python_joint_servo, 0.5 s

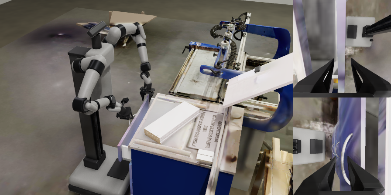R joints -21 60 -92 -132 -20 42 3, 204 -22 -72, 37 45 -81, 90 2 43, 31. L joints -57 72 -99 -117 11 20 -25, 238 201 -59, 0 -28 -96, -100 -3 1, 47. Camera 862 -1441 1166, -29 77 -56, 94 35 0
right.servo_j([-0.368, 1.049, -1.600, -2.310, -0.340, 0.740, 0.049])
right.gripper.move(0.031)
left.servo_j([-0.990, 1.257, -1.731, -2.034, 0.187, 0.356, -0.440])
left.gripper.move(0.047)

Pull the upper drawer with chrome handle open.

right.servo_j([-0.420, 1.146, -1.636, -2.404, -0.334, 0.737, 0.039])
right.gripper.move(0.033)
left.servo_j([-0.983, 1.276, -1.763, -2.062, 0.172, 0.357, -0.403])
left.gripper.move(0.034)
